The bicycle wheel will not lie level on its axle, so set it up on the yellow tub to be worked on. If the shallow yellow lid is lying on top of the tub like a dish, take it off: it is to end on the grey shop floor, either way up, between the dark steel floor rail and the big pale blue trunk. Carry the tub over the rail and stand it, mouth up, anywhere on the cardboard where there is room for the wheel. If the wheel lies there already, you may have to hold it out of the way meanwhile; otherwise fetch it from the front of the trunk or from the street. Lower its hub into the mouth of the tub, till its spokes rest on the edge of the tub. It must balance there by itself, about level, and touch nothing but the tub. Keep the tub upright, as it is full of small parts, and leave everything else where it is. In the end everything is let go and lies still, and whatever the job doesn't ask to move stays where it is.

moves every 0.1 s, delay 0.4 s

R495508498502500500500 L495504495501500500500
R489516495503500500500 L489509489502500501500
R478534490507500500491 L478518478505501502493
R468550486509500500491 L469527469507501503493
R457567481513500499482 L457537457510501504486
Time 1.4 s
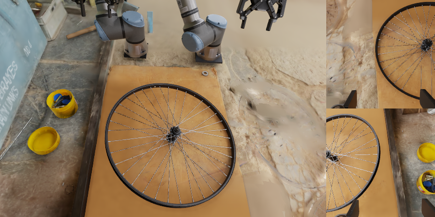C554 R445601415498588453400501505087 L583604408494589454400497506088

R449579478515501499482 L447544449512501504486
R443588476517501499482 L440549442514501505483
R439593476518501499482 L436551438514502505486
R438595475518501499482 L433553436515502505483
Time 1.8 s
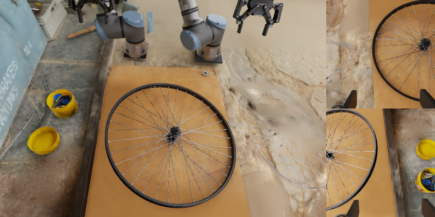C554 R439609412498591459400500504079 L577609402492591458400495507083

R437597475518500499483 L432555435515502505486
R437597475518500499482 L431555435515502505484
R436597475518500499483 L431556435515502505486
R440591477517500499484 L432556436515502506484
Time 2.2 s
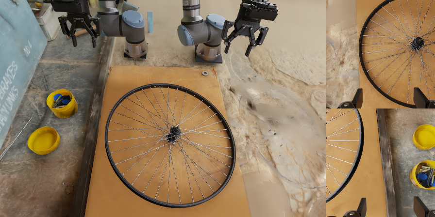C554 R424633406499597474400500505061 L561622387487595471401489507068

R443586478516501499485 L432557436515502506487
R453572482514501499490 L435563441514501505486
R461559485511501500490 L437569445513501505488
R474540490507500500500 L447572457510501504492
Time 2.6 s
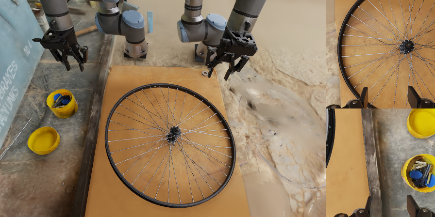C554 R411653400499599487400500505044 L547634373483597482402484507056

R483524493504500500500 L455574467507501503494
R491513496 L467565478505501502500
R495506498 L476555487
R497503499 L485538493
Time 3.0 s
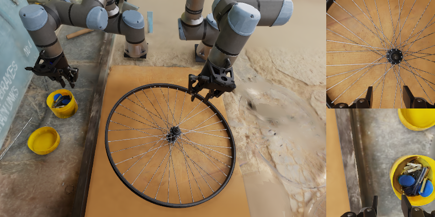C554 R400670396500600498400500506034 L532649359479598494402479506044

R498502499 L491525497
L495514498
L497507499
L499503499
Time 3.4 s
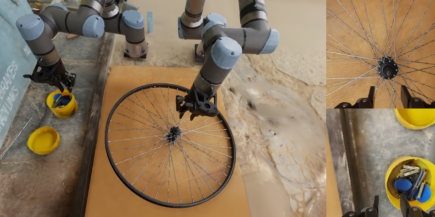C554 R398673395500600500400500506033 L524664354477597498403477506041

hold
hold
L501498500
L501497500
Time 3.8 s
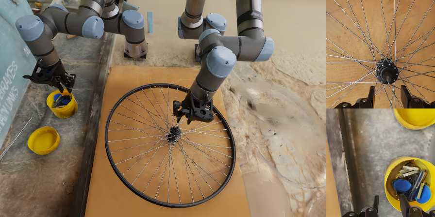C554 R397673395500600500400500506033 L523668354477597498403477506041

L501497500
L501497500
L501497500
L501498500
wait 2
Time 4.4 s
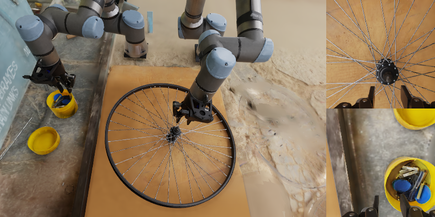C554 R397673395500600500400500506033 L523667354477597498403477506041

hold
hold
hold
R500508501 L497509499
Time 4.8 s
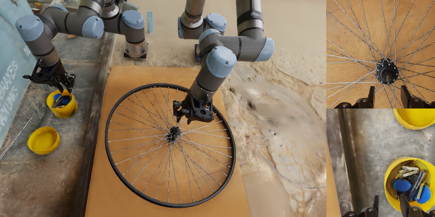C554 R397673395500600500400500506033 L523667354477597498403477506041

R500516501 L494517498
R500529501 L492524497
R500540501 L490530497
R500541501 L491530498
R500538501 L492528498
R500533501 L492527499
R500528501 L493526499
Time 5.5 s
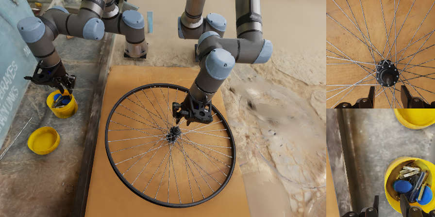C554 R397679395500600499400500506033 L522671353477597498403477506041

R500525501 L493525500
R500524501 L493525500
R500523500 L495519500
R500522500 L496513501
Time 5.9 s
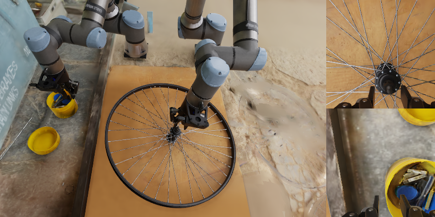C554 R397686395500600499400500506033 L520677352477597498403477506041

R500517500 L497508501
R500512500 L498505501
R500508500 L499504501
R500505500 L499503501
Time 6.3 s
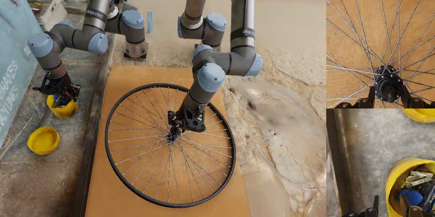C554 R397691395500600499400500506033 L519682352477597498403477506041

R500503500 L499502500
hold
hold
hold
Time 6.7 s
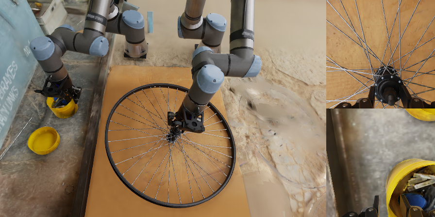C554 R397694395500600500400500506033 L519683352477597498403477506041

hold
hold
hold
hold
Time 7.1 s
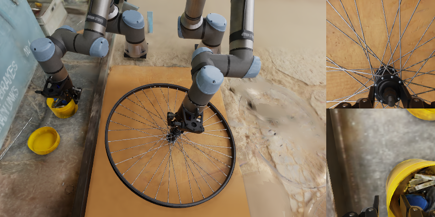C554 R398695396500600500400500506033 L519683352477597498403477506041

R500499500500500500467 L500500500500500500460
R500498500500500500467 L500500500500500500460
R500499499500500500467 L500500500500500500460
R500499499
R500499499500500500484 L500500501500500500470
L500500501500500500484
L502500501500499499488
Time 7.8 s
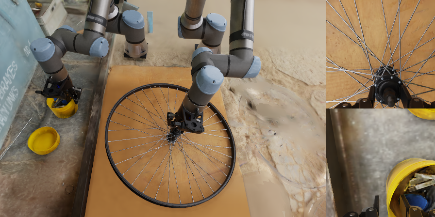C554 R398694396500600500400500506010 L519683352477597498403477506023

L502500500500500499488
L502500500500499499488
L502500500
hold
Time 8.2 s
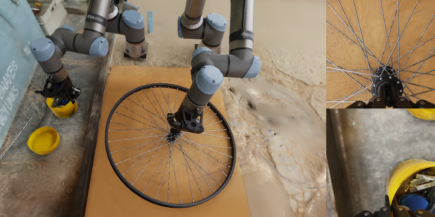C554 R398694395500600500400500506004 L518683352477597498403477506012

hold
hold
hold
hold
hold
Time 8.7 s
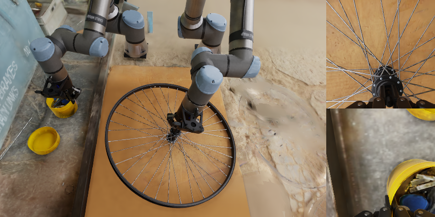C554 R398694395500600500400500506004 L519683353478597498403478505012

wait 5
R500491501 L502491500
R500482501 L502481500
R500460500 L502465500500500494490
R501441499 L501450499500500490490
R520431496 L516437499501500483490
R539426492 L532428500501501478490
R565444487 L559438501501500481490
R584462483 L581450502501500485490
R598480481 L598464503500500491490
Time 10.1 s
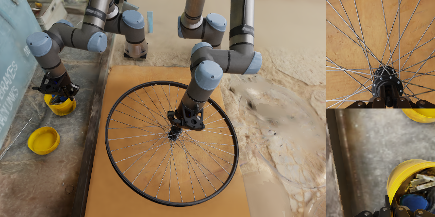C554 R399682395500600500400500506004 L520673353485599499401485505012

R606492480 L610475503500500495490
R610500480 L614481503
R612503480 L616485504
R613505479 L617487504
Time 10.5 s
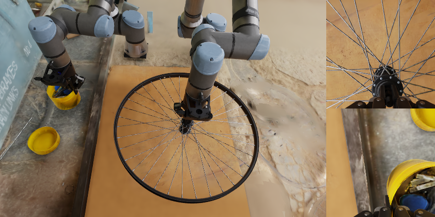C554 R417671391500600500400500506004 L537661353499600501400499505012

R613505479 L618487504
R614506479 L618488505
R614507479 L619488505
R614506478 L619488505
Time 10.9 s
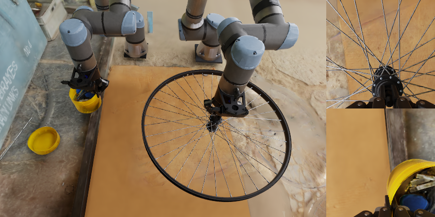C554 R444672385500600500400500506004 L565658353500600501400500505012

R614506478 L619487504
R614506478 L613488503
R614507478 L606490503
R606515480 L588491503
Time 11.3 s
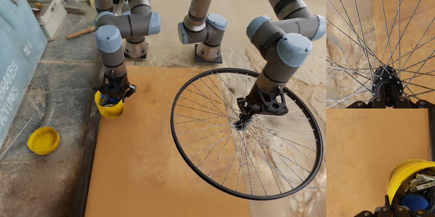C554 R471673380500600500400500506004 L593655354500600501400500505012

R599522482 L572493503
R580535485 L549495502
R564546488 L531496501
R545548492 L517497500
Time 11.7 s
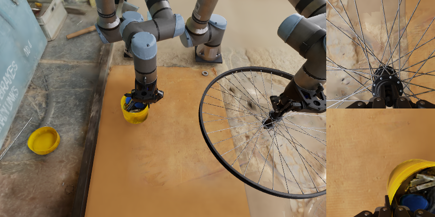C554 R495675375500600500400500506004 L616653354500600501400500505012

R531547495 L509498500
R519535497 L505498500
R510524499 L503499500
R505514500 L502499499
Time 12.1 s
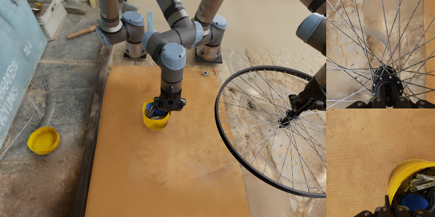C554 R513683371500600500400500506004 L627652355500600501400500505012

R502508500
R501504501
R500502501
hold
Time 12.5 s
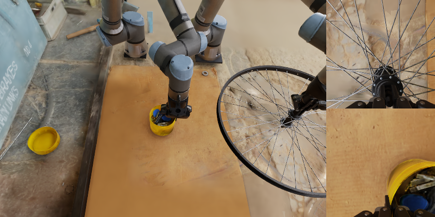C554 R518691370500600500400500506004 L628652355500600501400500505012

hold
hold
R500500500
R500501500
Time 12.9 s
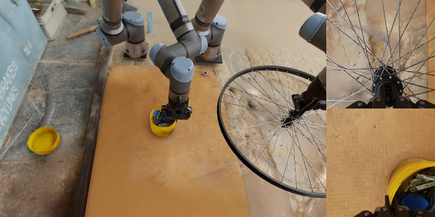C554 R518692370500600500400500506004 L628652355500600500400500505012

R500502500
R500503500
R500504499
R500504499
R500504499
R500504500
R500500500
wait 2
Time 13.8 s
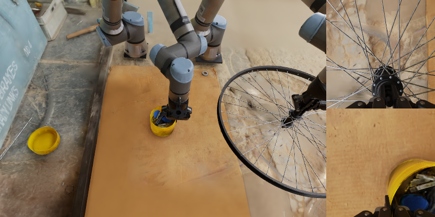C554 R518693370500600500400500506004 L628652355500600500400500505012

R500498500
R501497500
R501496500
R502496499
R502496499
R502496499
R502496499
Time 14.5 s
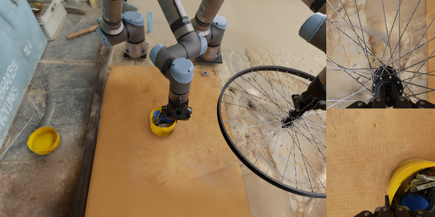C554 R518693371500600500400500506004 L628652355500600500400500505012

R501497499499500500530
R501497499499500500530
R501498499500500500530
R500499499500500500530
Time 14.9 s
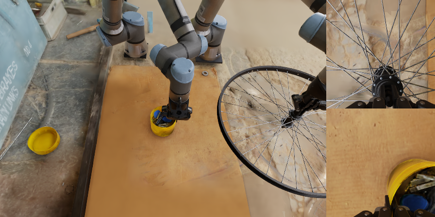C554 R518693371500600501400500506004 L628652355500600500400500505012

R500500499500500500514
hold
hold
hold
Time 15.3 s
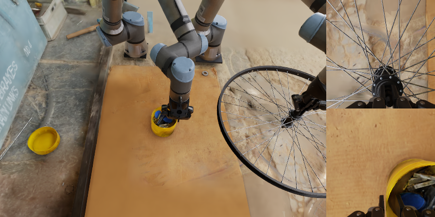C554 R519692370500600500400500506034 L628652355500600500400500505012

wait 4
R499492500 L490500502
R499483500 L481500503
R497464501 L462500505
R495446501 L445499507
R475437504 L426500509
R455433506 L411500511
R433440510 L401501513
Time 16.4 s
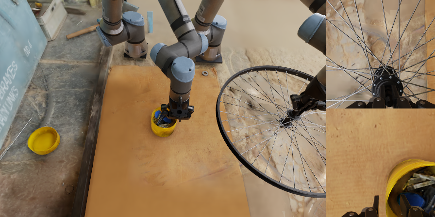C554 R518689370500600500400500506034 L624652356500600501400500505012

R417447512 L395501514
R407454514500500499506 L392501514
R402459516500500500506 L390501515
R399462516500500500508 L389501515
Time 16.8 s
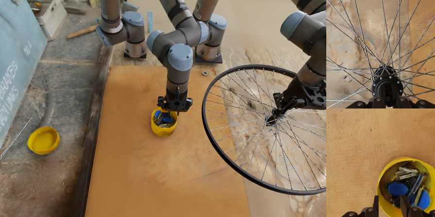C554 R512676371500600500400500506034 L607653358500600501400500506012

R398463517500500500508 L389502515
R398463517500500500505 L389502515
R397463517 L389502515
R397463517500500500505 L389501515
